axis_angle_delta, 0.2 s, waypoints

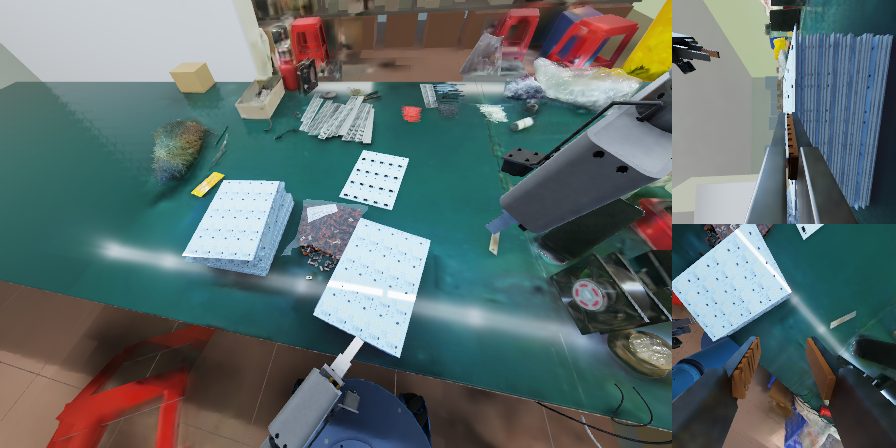R 494 -180 273, 13 12 -98, 65 -76 -1, 36. L 342 10 91, 82 -57 -5, -4 2 -100, 0. Base. Head 8 56. Camera 302 5 520, 55 13 -82, 11 -99 -8

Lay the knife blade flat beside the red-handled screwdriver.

right position: 0.0 0.0 0.0; rotation: -0.01 -0.33 -0.94 0.2; gripper: 3.7
left position: 0.6 -0.2 0.0; rotation: 0.42 -0.89 0.18 0.2
base: 0.0 0.0 0.0
